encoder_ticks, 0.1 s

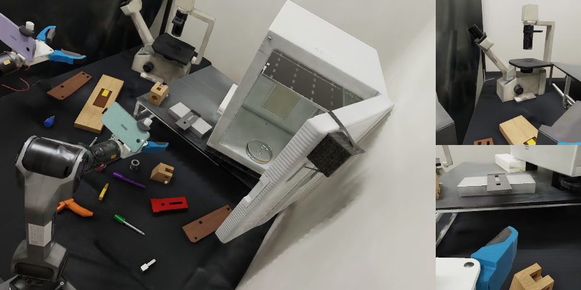R joints 31 96 -37 46 -53 114, 496 -183 143, 97 -15 -19, -16 -99 -2, 95. L joints -4 88 -38 -5 -48 141, 522 238 238, 99 -5 12, -5 -100 1, 148. Camera -174 -509 867, 74 13 -66, 47 -80 37
2402,3144,1631,2569,1450,3343,95,2008,3050,1613,1996,1501,3654,148

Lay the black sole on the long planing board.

2484,3159,1610,2702,1464,3281,93,2008,3050,1613,1996,1501,3654,148
